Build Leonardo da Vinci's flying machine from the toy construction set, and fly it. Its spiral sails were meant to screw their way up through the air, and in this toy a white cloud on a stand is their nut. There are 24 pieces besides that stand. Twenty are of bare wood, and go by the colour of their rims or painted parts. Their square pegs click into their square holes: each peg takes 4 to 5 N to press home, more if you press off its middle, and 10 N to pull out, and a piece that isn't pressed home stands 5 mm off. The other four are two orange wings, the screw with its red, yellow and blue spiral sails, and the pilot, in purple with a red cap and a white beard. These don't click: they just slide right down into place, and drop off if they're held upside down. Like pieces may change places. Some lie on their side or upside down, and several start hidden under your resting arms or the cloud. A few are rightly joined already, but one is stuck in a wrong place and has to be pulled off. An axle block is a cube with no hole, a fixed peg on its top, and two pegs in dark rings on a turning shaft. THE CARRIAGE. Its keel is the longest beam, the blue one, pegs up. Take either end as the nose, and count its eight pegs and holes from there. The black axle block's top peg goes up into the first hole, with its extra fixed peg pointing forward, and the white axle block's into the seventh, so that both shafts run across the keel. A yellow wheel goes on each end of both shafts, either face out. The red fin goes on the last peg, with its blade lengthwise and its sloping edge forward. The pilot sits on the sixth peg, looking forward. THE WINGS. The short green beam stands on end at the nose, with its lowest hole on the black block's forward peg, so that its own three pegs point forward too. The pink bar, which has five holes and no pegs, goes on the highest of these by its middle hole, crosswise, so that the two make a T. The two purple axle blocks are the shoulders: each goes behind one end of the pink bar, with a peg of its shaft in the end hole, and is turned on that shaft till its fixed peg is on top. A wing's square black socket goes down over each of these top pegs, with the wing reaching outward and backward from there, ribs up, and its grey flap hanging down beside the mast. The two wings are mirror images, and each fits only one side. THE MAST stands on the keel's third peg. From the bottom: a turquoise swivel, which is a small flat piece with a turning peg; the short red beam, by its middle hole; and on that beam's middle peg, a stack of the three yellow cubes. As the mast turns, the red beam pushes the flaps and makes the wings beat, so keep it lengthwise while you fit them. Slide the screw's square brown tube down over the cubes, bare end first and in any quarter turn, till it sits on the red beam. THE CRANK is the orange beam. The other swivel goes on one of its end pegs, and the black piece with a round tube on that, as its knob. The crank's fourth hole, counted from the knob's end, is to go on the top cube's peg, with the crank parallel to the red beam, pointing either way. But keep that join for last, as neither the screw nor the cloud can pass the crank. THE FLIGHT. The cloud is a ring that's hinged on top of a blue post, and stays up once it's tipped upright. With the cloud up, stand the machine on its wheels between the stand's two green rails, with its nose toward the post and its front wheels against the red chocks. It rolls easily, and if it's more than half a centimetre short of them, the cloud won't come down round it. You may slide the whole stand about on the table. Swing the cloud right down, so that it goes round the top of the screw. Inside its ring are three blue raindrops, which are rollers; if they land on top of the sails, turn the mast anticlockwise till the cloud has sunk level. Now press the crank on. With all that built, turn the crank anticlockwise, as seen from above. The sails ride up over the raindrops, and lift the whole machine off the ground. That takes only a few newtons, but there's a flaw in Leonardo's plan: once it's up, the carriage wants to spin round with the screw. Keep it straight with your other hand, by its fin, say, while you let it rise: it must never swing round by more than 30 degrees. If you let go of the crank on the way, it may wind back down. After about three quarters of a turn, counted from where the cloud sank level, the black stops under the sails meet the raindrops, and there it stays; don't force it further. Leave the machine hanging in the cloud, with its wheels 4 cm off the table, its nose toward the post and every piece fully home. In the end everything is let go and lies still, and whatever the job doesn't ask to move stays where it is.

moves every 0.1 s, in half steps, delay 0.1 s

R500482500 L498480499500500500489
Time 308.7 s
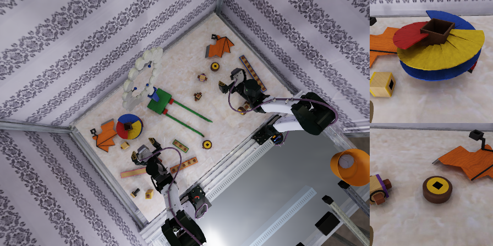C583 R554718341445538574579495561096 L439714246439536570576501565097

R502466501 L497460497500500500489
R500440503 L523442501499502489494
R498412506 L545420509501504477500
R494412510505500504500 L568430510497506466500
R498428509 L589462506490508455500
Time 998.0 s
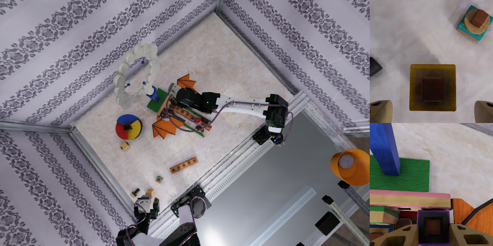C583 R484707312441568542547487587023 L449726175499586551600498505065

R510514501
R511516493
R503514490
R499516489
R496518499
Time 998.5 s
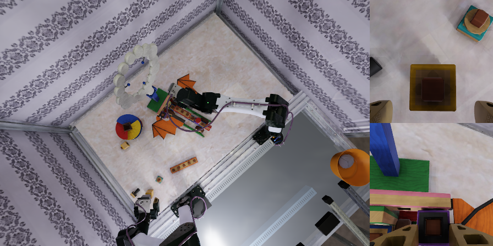C583 R484707312440568543547487587023 L449726175499586551600498505065

R492518504
R495520509
R500522513
R498522512
R502518504
R504514501
R503512500
R503510497
R503510497
R503510500
R503510500
R503510500
R503510500
R504510501
R503510500
R503510500
R503510500
R503510500
R503510500
R503510500
R503510500
R503510500
R502510501
R502508501
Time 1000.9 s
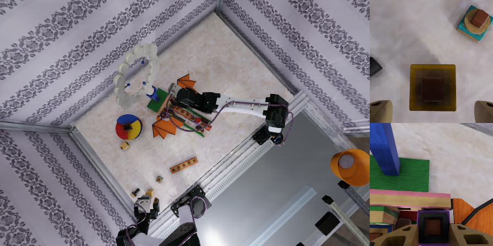C583 R484707312440568542547487587023 L449726175499586551600498505065

R500510500
R501510498
R500510500
R500508500
R500508500
R500510500
R500510500
R500510500
R500510500
R506524500498502493490
R513536500496502489490
R522548502496504483490
R530562502495504478490
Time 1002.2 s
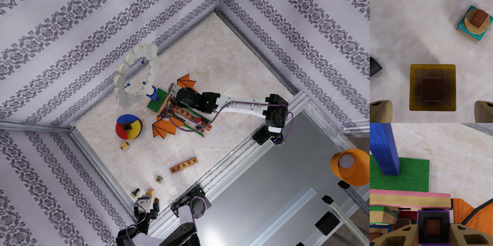C583 R484707312441568542547487587023 L449726175499586551600498505065

R533566499495504478490
R535572498495504475490
R531566492492500478490
R526564485491498479490
R526564488491500479490
R529564493494502479490
R521548497494502485490
R513532497496502492490
R505522497497502495490
R503514497498502499490
R504514498
R504514498
R504514498
R504514498
R504514501
R504514501
R504514501
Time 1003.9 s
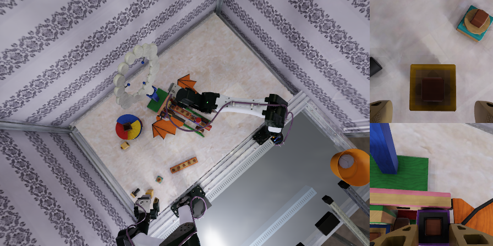C583 R484708312442569543547486587023 L449726175499586551600498505065

R504514498
R504514498
R504514498
R504514501
R504514501
R504514498
R504514498
R504514498
R504514501
R503514500
R504514498
R504514498
R503514500
R504514501
R504514501
R504514498
R504514498
R504514498
R509530495496500492490
R516546490493498486490
R522556487491498482490
R528566485491498477490
R532568490494500476490
R537570497495502475490
R537566502495502475490
R536564507496504476490
R528558498495502481490
R519550493496500483490
R511534493496498489490
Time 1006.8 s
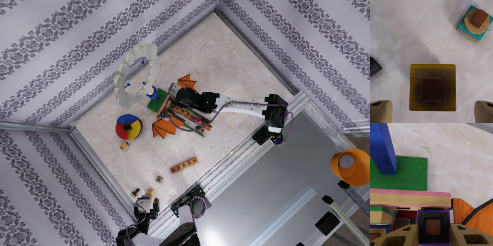C583 R484708312441569543548487587023 L449726175499586551600498505065

R507522495498498493490
R500508497498500499490
R494494498502500504490
R496496499
R494496500
R496496502
R496498502
R497498503
R497498503
R496498502
R496498502
R496498502
R497498503
R497498503
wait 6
L498514509497500500500
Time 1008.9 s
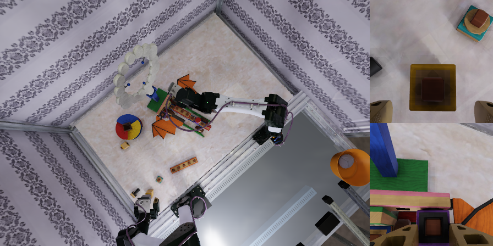C583 R484708312441568543549487586023 L449726175499586551600498505065

L497526519
L498532522494500500500
L498534522
L494530513
L492528509
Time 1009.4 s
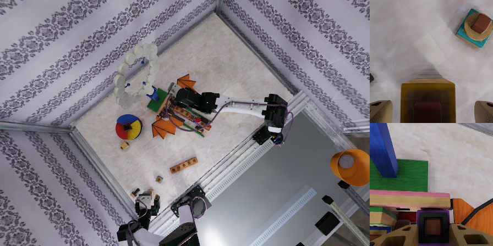C583 R484708312441568543549487586023 L449730178500587550600498504065

L494528508
L495528509
L495528509
L495526509
L496520507
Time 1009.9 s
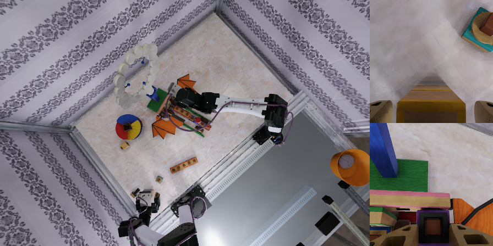C583 R484708312441568543549487586023 L449733179499587549600498505065

L499516504
L499512502
L500512503
L500512503
L500510503
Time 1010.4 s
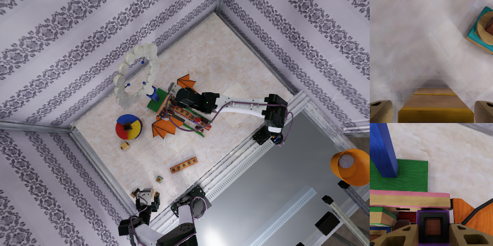C583 R484708312441568543549487586023 L448733180498587549600499505065

L503510503
L503510503
L503510503
L503510503
L503510503
L502510501
L500508500
L498504499
hold
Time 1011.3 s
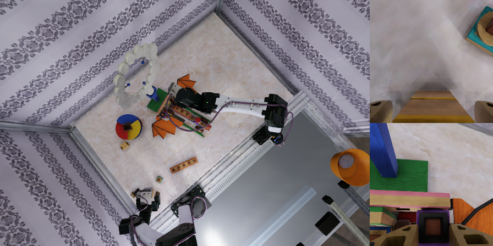C583 R484708312441568543549487586023 L449734180499587549600498505065

hold
hold
R500498500500500500526 L501502498500500500460
R500500500500500500526 L500502500500500500460
R500498500500500500521 L500502500500500500460
R494490500 L500502500500500500469
